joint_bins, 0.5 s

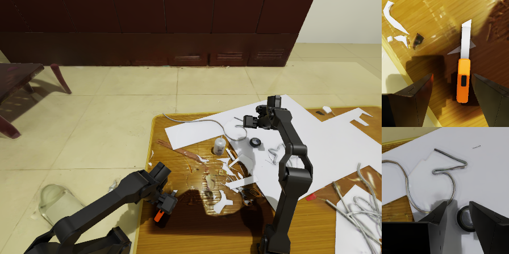R joints -7 121 111 -44 -7 -2, 544 -332 157, 59 4 -81, -3 -100 -7, 26. L joints -39 66 46 -57 -4 -11, 176 155 85, 22 -9 -97, -46 -89 -3, 46. Camera -93 16 817, 68 0 -73, 1 -100 1

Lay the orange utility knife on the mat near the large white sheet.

128 128 128 128 128 128 76 126 141 117 142 134 131 136
